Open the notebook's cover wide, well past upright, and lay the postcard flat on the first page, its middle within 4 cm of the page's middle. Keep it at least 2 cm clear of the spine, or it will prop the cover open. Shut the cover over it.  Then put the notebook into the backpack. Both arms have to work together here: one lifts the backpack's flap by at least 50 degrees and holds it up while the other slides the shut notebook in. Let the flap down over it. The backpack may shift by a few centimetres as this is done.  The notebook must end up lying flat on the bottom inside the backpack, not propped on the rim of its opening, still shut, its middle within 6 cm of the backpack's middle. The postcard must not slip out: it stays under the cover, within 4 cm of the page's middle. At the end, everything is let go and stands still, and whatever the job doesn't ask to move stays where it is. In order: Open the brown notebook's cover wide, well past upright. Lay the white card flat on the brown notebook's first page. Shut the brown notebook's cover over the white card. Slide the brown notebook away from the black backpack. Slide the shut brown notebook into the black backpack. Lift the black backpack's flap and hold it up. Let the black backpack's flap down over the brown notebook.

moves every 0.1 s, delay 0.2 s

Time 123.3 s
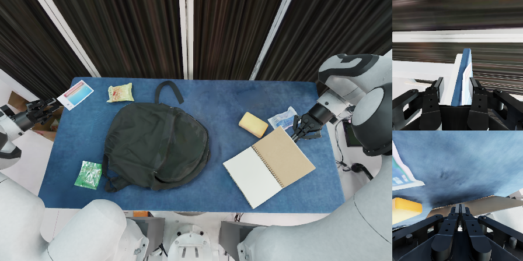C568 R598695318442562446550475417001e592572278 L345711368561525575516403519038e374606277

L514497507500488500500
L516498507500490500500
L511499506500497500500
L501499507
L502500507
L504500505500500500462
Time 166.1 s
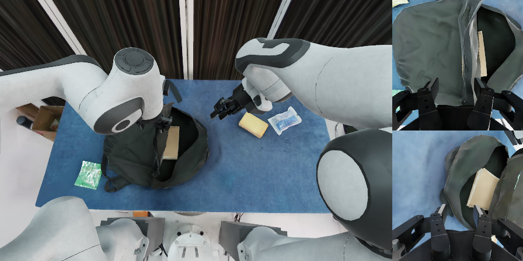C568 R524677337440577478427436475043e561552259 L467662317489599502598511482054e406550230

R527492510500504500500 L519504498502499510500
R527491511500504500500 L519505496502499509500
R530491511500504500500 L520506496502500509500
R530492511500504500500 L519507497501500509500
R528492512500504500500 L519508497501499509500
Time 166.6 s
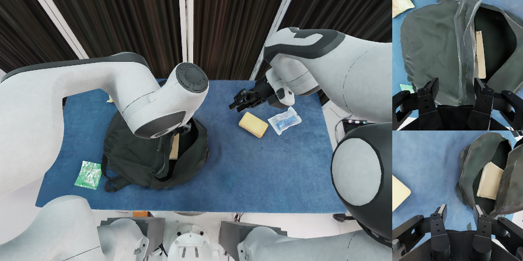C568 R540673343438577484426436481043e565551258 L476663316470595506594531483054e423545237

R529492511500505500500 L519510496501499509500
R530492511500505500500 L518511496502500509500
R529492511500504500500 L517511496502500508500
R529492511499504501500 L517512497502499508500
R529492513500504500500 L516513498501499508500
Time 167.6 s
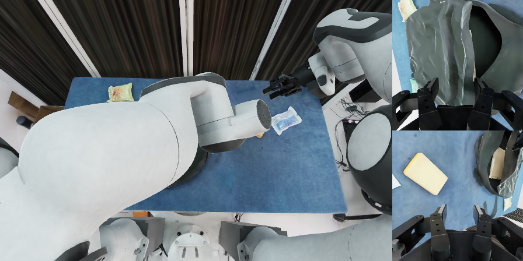C568 R568665353436577494424436493043e572554261 L494676313443581511580558485054e459548245

L519525497500500499500
L517527496499499494500
L510522498498499494500
L506516498498500496500
L508510498
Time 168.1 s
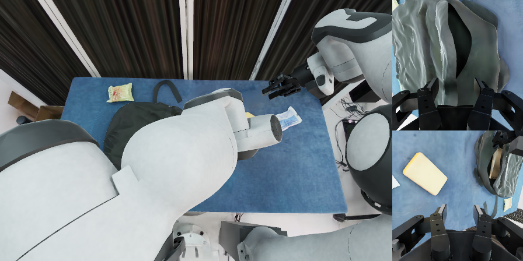C568 R568665353436577493424436493043e572554262 L503688311441580512579560486054e474554248

L508509498500500497500
L510509498
L512507497
L513502496
L513500497
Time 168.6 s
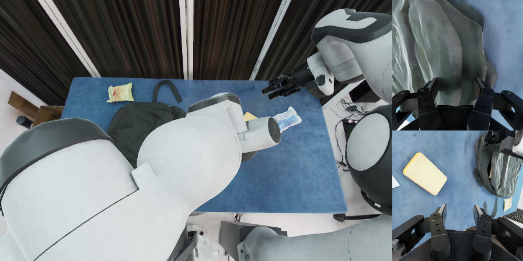C568 R568665353436577493424436493043e572554261 L506694310445583511582556485054e477556249

L513486497499499498500
L513474497498499496500
L511468496498500495500
L505481497499500497500
L501490497499500497500
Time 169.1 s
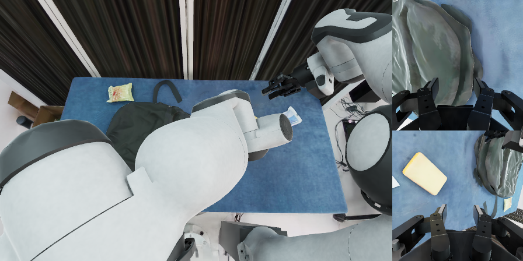C568 R568665353436577494424436493043e572554261 L514687309449585510584552485054e476555248

L500490498499500496500
L501483499499500495500
L499485499499500496500
L500492498499500497500
L501495498
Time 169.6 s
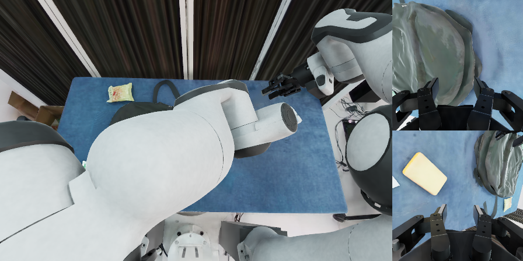C568 R568665353436577494424436493043e572554261 L515679309454588509587547484054e468551246

L501494498499500498500
L500493498499500498500
L500493498
L499494498499500498500
L500497498
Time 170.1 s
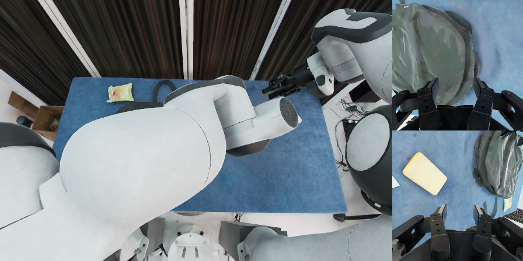C568 R568665353436577494424436493043e572554261 L515676309457590509588544484054e464549245

hold
hold
hold
hold
hold
hold
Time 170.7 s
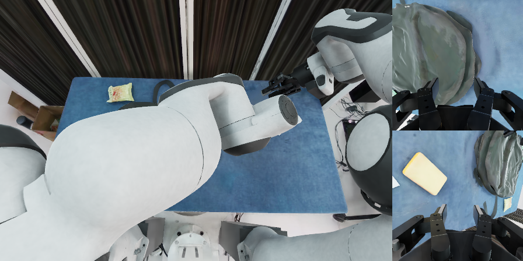C568 R568665353436577494424436493043e572554261 L515674309458591508589543483054e462548245

hold
hold
hold
hold
hold
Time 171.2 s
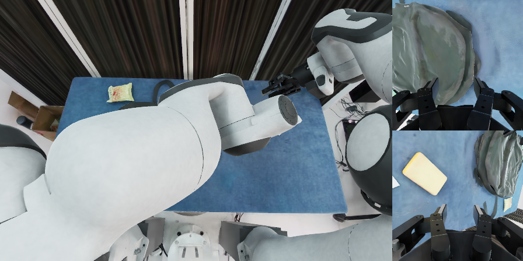C568 R568665353436577494424436493043e572554261 L515674309458591508589542483054e462548245

hold
hold
hold
hold
hold
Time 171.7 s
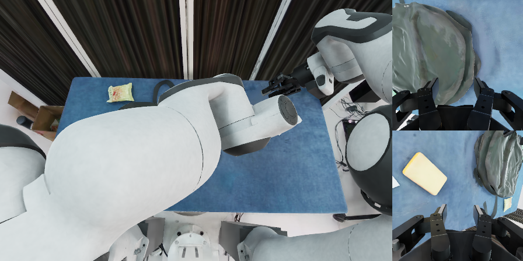C568 R568665353436577494424436493043e572554261 L515674309458591508589542483054e462548245

hold
hold
hold
hold
hold
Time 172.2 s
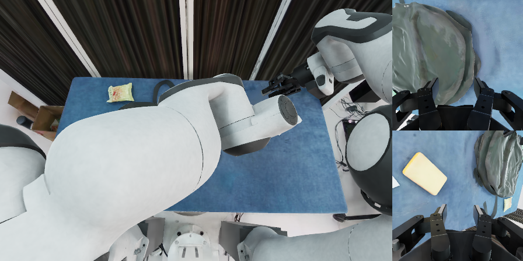C568 R568665353436577494424436493043e572554261 L515674309458591508589542483054e462548245

done
